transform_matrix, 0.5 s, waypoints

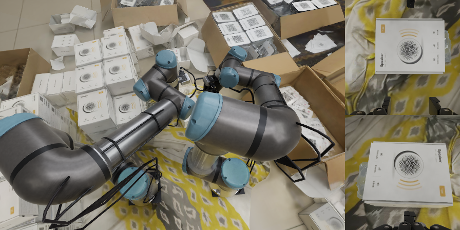R 414 -164 117, -10 35 -93, 96 28 0, 0. L 372 16 179, 1 -5 -100, -97 -26 0, 56. Camera -111 41 973, 46 -2 -89, -9 -100 -2
right matrix: -0.265 0.959 -0.105 0.414 0.892 0.285 0.351 -0.164 0.367 -0.001 -0.930 0.117; gripper: 0.000
left matrix: 0.255 -0.967 0.008 0.372 -0.965 -0.256 -0.051 0.016 0.052 0.005 -0.999 0.179; gripper: 0.056

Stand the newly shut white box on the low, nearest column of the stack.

right matrix: -0.237 0.966 -0.102 0.417 0.895 0.258 0.362 -0.166 0.377 -0.005 -0.926 0.117
left matrix: 0.258 -0.966 0.006 0.371 -0.965 -0.258 -0.037 0.006 0.038 0.004 -0.999 0.122
